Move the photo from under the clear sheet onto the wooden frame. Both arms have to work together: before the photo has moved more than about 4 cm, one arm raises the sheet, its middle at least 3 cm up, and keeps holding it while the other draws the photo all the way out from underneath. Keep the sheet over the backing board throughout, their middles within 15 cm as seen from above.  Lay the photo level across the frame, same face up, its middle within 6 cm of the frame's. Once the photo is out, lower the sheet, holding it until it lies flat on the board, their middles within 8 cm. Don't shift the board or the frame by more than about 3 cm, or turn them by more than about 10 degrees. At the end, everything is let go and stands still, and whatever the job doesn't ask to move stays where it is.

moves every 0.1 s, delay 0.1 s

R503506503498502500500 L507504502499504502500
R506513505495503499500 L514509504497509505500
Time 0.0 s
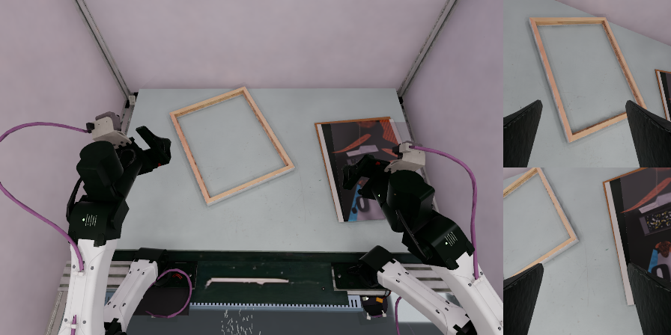C560 R566666345491531595594534498083 L437654357506527596593463505083

R511523508492505499493 L524515507496515508493
R513530511489506499493 L532520509494520511493
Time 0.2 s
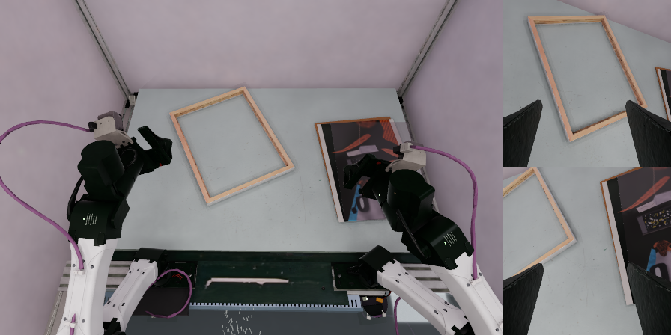C560 R567667345494532594594534495082 L438654358508529595593464503082

R512535511487505500490 L537522509495523513490
R511535511487504501495 L539521508496525513495
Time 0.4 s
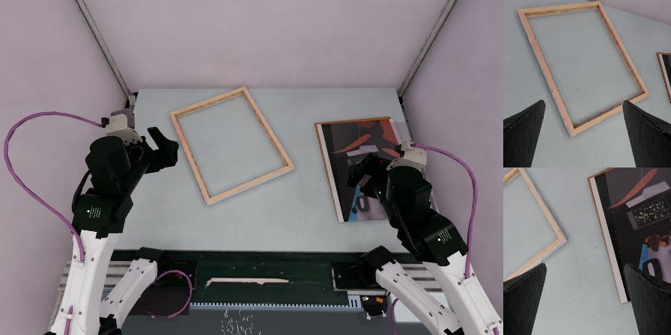C560 R571672347499537593593534487076 L443658359516534593595469495076

R510534509488503503492 L539519506498525513492
R511532508489502504495 L539518507500526513495
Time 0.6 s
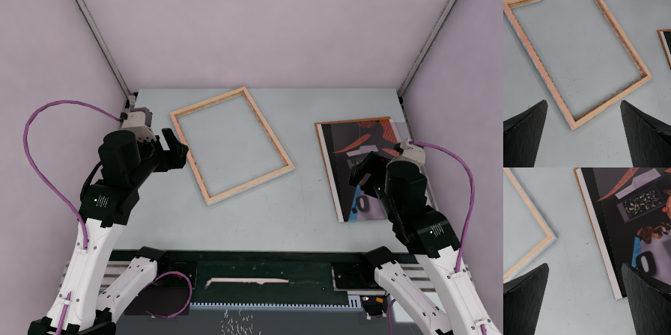C560 R574679349504546589592533479071 L450664361526542587596476483071

R511529508490502506492 L540514506502526512492
R510527509491502507495 L541514506503527512495
